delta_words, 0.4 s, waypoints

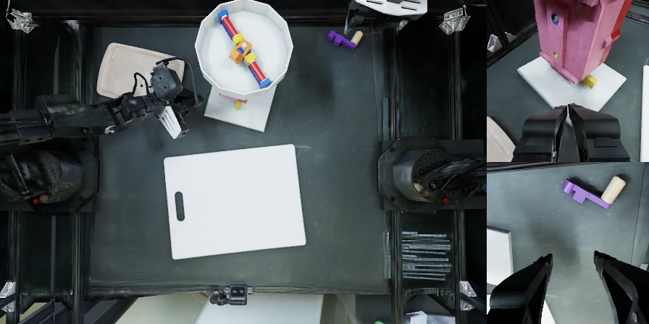R 267 567 321, -16 99 1, 98 16 -6, 44. L -104 619 174, 72 59 36, 49 -7 -87, 0. Camera 701, 1 100 3, 100 -1 0

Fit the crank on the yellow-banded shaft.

R right 29 down 26 away 29 tipnear 11 cw 13 tipright 1 close 1 L right 9 down 35 tipaway 4 cw 2 tipleft 1
